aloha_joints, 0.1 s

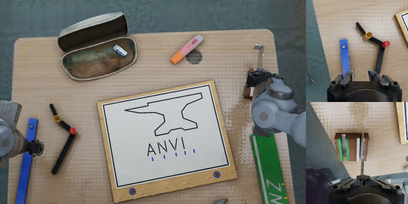R joints 0 39 -69 97 -70 -4 -53, 553 -268 106, 63 -14 -77, 24 97 2, 2. L joints -32 -19 105 -102 -106 36 -17, 362 358 81, 11 -9 -99, -25 -97 6, 37. Camera 110 50 1324, 28 -1 -96, -4 -100 0
[-0.564, -0.328, 1.831, -1.789, -1.857, 0.623, -0.299, 0.36, 0.007, 0.678, -1.210, 1.693, -1.215, -0.069, -0.917, 0.02]

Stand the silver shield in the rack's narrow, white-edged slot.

[-0.562, -0.336, 1.838, -1.764, -1.900, 0.640, -0.331, 0.37, 0.004, 0.678, -1.211, 1.690, -1.215, -0.071, -0.916, 0.00]
